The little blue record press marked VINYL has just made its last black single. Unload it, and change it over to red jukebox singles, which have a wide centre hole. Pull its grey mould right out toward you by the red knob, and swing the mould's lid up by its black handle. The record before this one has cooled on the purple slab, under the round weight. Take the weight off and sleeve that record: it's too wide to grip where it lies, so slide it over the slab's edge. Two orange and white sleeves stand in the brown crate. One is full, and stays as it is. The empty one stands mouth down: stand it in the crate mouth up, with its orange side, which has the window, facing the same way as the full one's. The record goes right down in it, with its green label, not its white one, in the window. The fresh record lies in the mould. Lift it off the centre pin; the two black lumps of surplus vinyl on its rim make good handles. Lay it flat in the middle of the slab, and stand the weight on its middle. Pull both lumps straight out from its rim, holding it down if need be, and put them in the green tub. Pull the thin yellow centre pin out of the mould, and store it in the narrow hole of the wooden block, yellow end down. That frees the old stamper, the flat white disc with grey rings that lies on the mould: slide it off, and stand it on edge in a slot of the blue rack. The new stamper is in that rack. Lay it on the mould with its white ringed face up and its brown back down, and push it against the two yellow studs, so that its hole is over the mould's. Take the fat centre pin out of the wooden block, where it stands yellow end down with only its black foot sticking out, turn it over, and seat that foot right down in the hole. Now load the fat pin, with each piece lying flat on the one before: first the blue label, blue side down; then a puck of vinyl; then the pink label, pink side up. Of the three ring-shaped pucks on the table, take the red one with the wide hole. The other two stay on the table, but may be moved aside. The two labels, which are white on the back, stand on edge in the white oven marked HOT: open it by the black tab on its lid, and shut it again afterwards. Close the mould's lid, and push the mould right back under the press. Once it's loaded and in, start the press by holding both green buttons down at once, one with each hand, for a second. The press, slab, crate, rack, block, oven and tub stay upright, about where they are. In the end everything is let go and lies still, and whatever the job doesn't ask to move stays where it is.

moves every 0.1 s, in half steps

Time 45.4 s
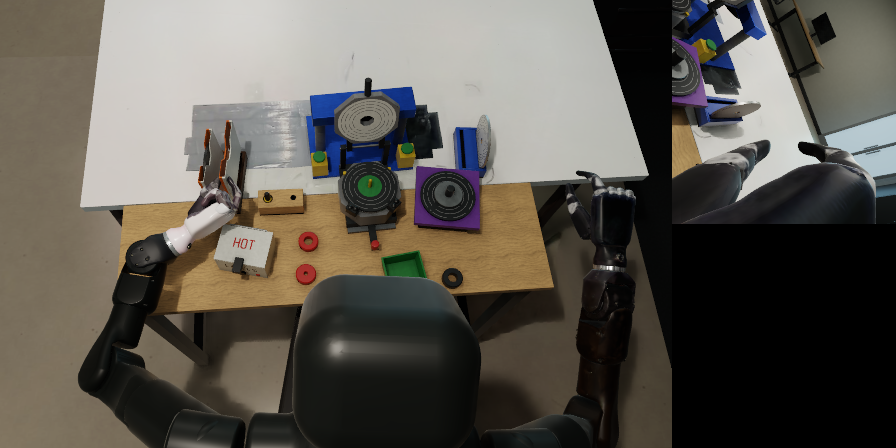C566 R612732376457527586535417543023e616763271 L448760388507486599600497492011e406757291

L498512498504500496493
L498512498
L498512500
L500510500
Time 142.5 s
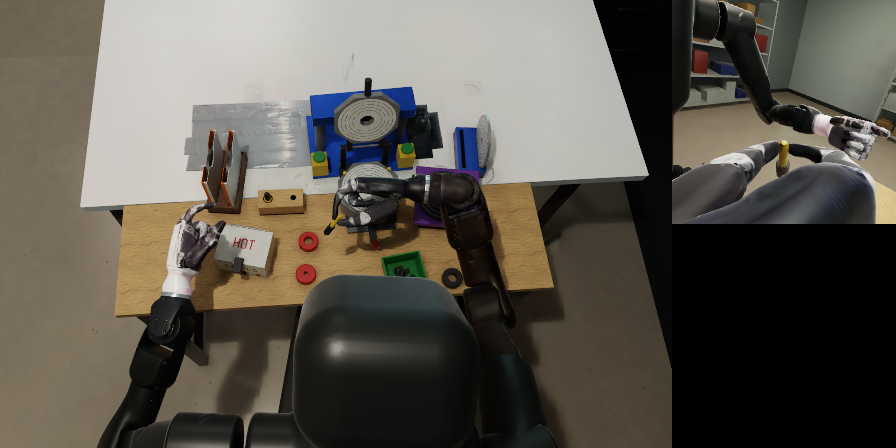C566 R504730352427505432432483572006e574751319 L451734357580456540458506590032e414773260

L569512474491526448500
Re536486504 L569512476491526448500
Re542484506 L575514480489524449500e584542489
R508506506 L579516482489524449500e592540489
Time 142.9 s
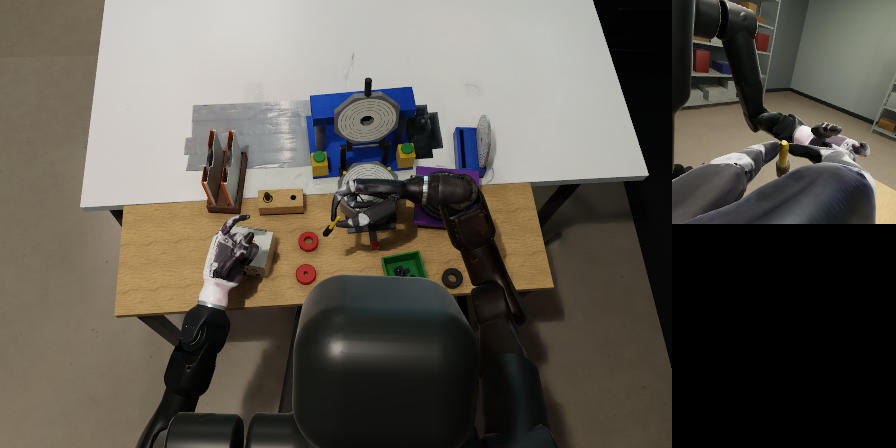C566 R504731351427505432432484571006e578750319 L464737353566431531480523595032e428780258

R504498504 L587518483489526447500
L587520487487526447500
R496498498e530484504 L590520493485526449500
Re534482504 L594518495485526449500
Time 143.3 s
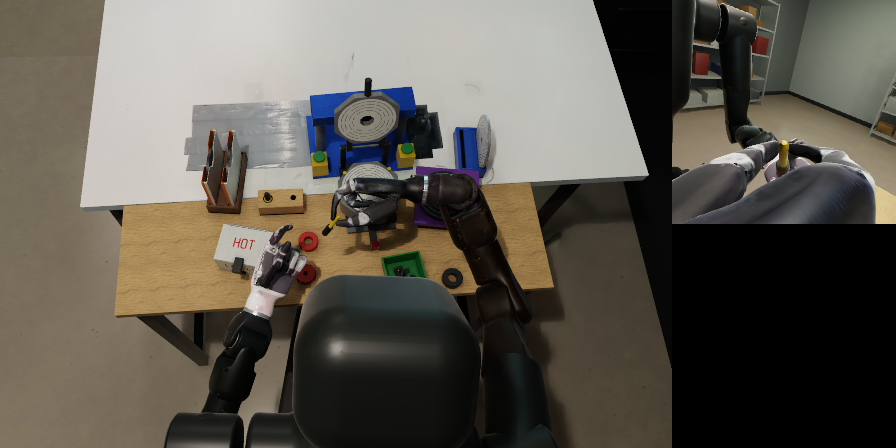C566 R503730351427504431432483571006e580748320 L482741351543414527510534594032e446785257

R506504504 L596518497485526449500
R504498502 L596516499483526449500
L558508503490514470500
L522502503497504490500
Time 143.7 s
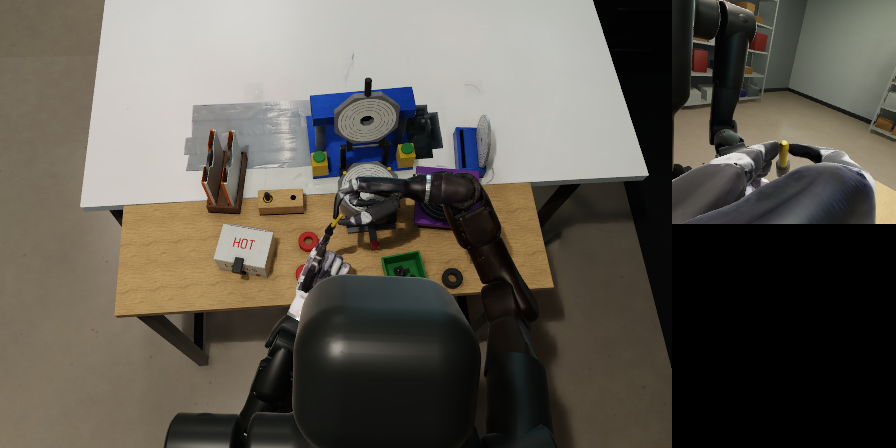C566 R504730352427505432432483572006e582747320 L497744350524407530532536587032e460787256

L498500504
L496500504
L496500502
L498500502
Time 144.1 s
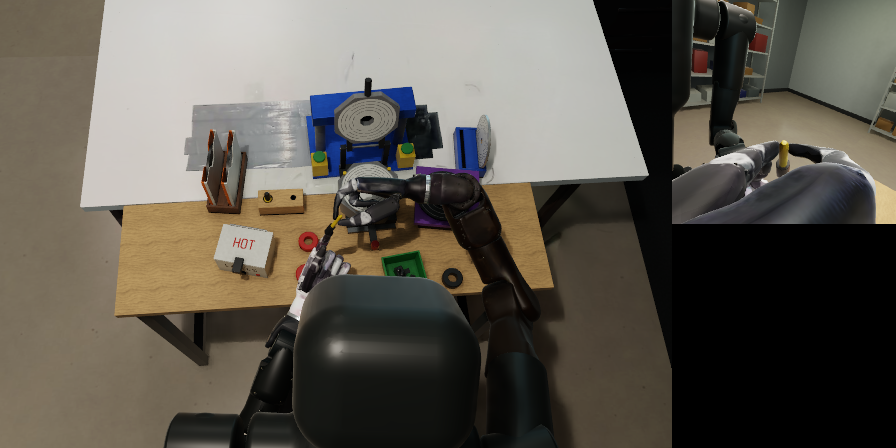C566 R504730352427505432432483572006e582747320 L497744350523407530532536587032e461787256

hold
hold
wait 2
L500488506
L501474512504500498500
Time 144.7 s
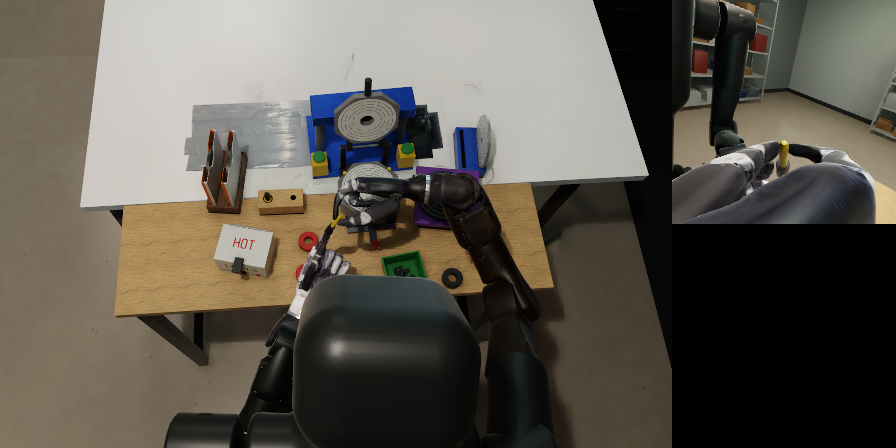C566 R504730352427504432432483572006e582747320 L497744351523408530532537587032e461787257

L503464512
L507462510
L506474504
L504486500
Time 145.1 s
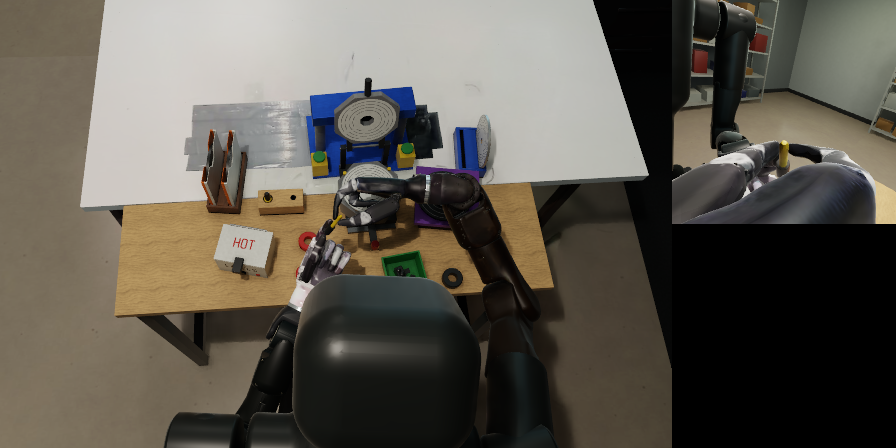C566 R504730352427504432432483572006e582747320 L497739353522407528532534588032e461787261

L504496498
L504498498
L504498498
L504498498
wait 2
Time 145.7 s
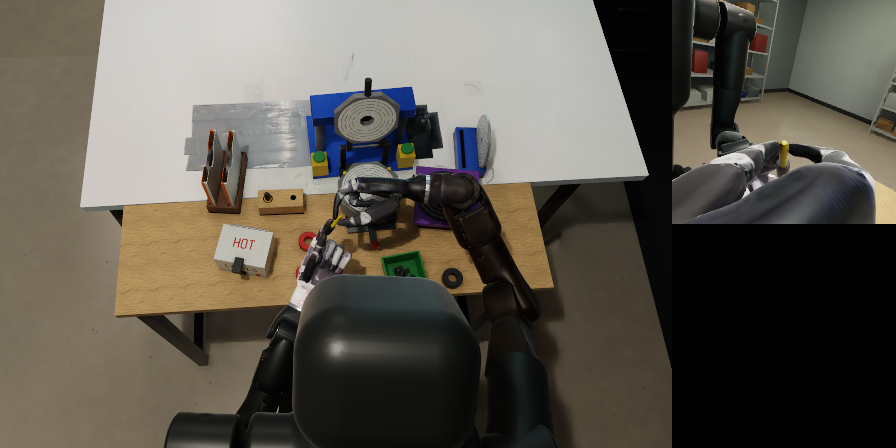C566 R504730352427504432432483572006e582747320 L498739353522407528532534588032e462787261

hold
hold
L500500500500500500470
L500500500500500500470
L500500500500500500494
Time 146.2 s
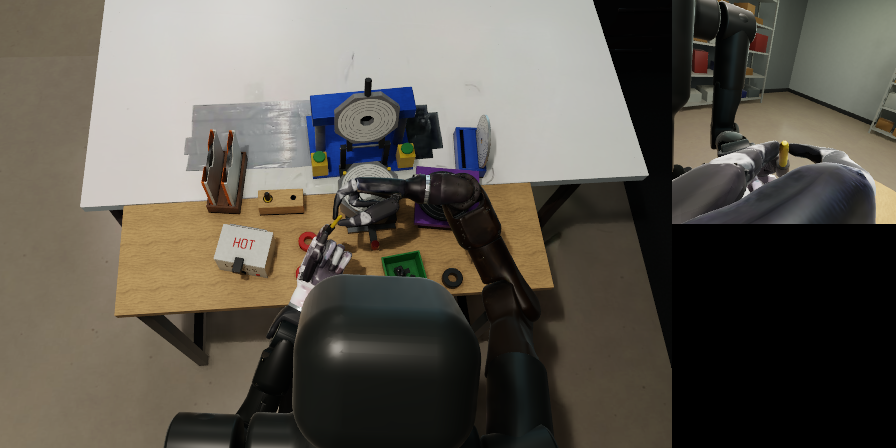C566 R504730351427504432432483572006e582747320 L498738353522407528532534588010e462787261

L500500500500500500494
L500500500500500500494
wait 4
R500500502500502500530
R500500502500502500530
R500502500500500500517
R500502500500500500505
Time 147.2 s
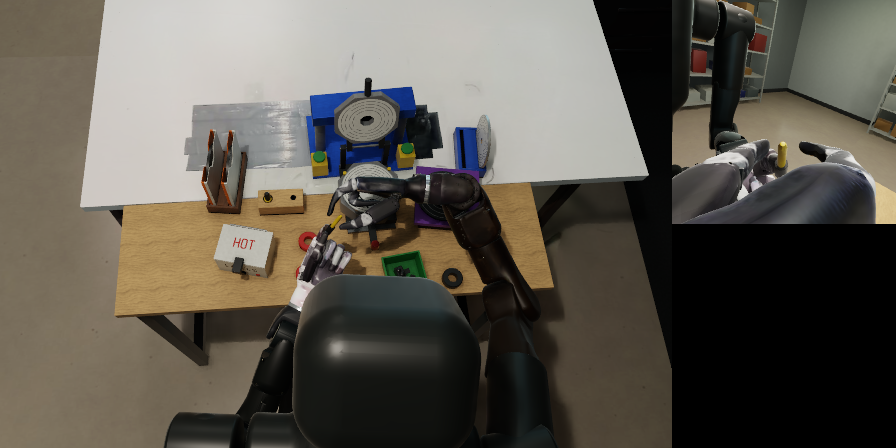C566 R504730352427504432433483572024e583747320 L498738353522407528532534588010e462787261

hold
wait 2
R511500509
R523498519
R529498526
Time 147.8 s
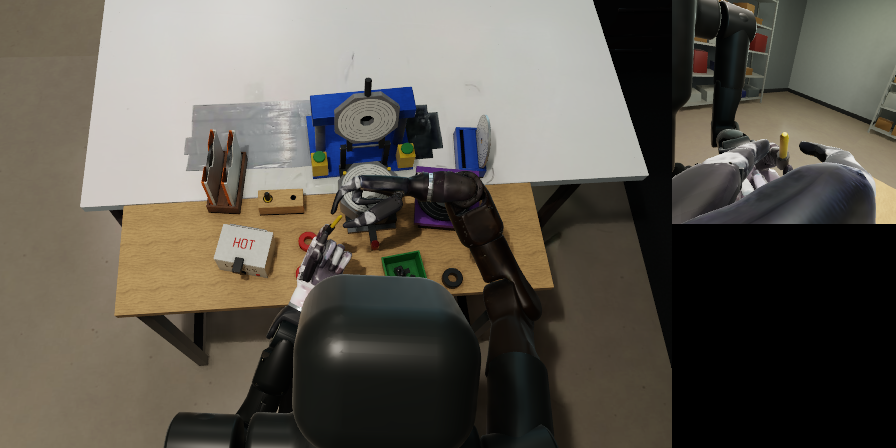C566 R506731354427504432432483572025e583746321 L498738353522407528532534588010e462787261

R532492528
R532492528e523462515
R532492530e525460517
R568500530514522491500 L483484491517502517494
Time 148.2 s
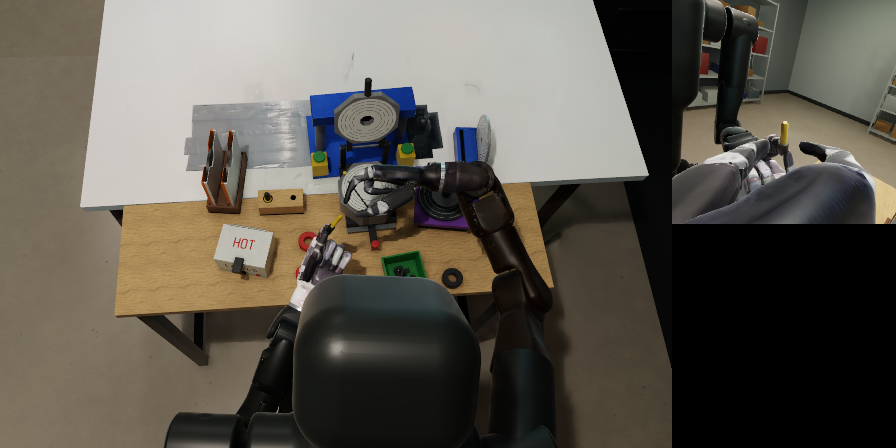C566 R512730359426505433434482573025e588741322 L498738353523407527532533589010e460787262

R599496523525542489500 L467468482534502532494
R625504517529552484500 L453462482544502542494
R633516515525554485500 L457464486544504544494
R631518513525552485500 L462470492542504544494
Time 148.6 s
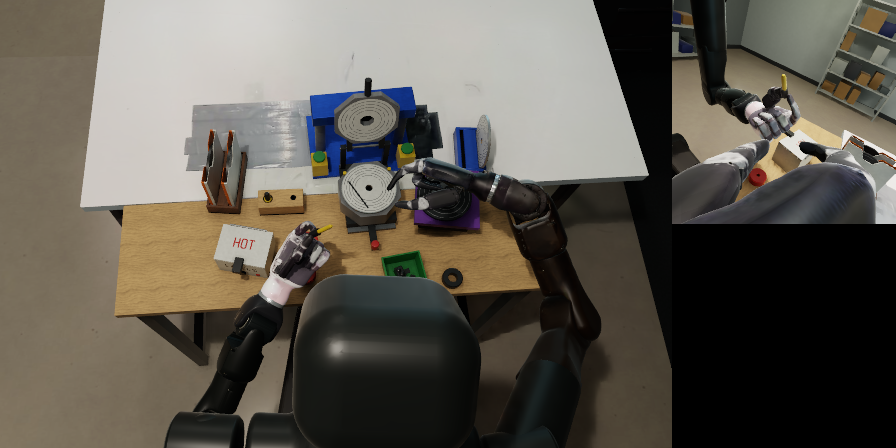C566 R532728363409522464459469586025e608743310 L490730349547412499528515595010e442784268

R629518509525552483500 L466472494542504544494
R629516509523552485500 L468480500541506546494
R627516507523552485500 L468482502541506546494
R625520507523552485500 L470486508541506546494
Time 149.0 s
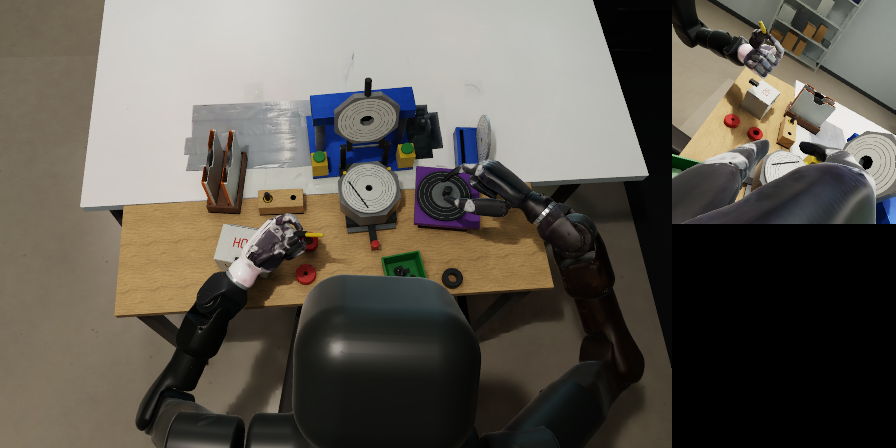C566 R555729367406533504487454588025e622744294 L485726347570434474532497595010e425776278

R622520505523550485500 L472488509541506546494
R620520506523550485500 L473492515539506548494
R618520506523550485500 L473492515539506548494
R616520506521550487500 L475496519539504548494
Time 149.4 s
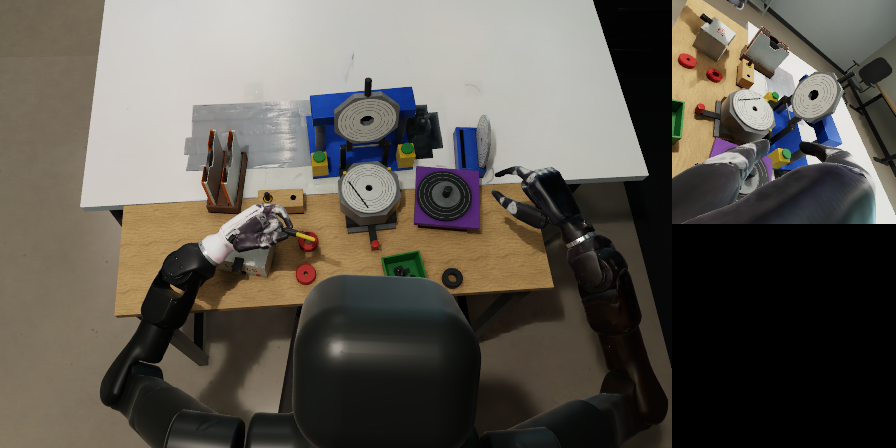C566 R578729371418537543512437577025e629746279 L481725349585469457541484590010e412764288

R614520506521550489500 L479500523537504548494
R612518506523550489500 L483508527533504548494
R612518506523550489500 L485510527533504550494
R608518506524548491500 L488514531533504550494
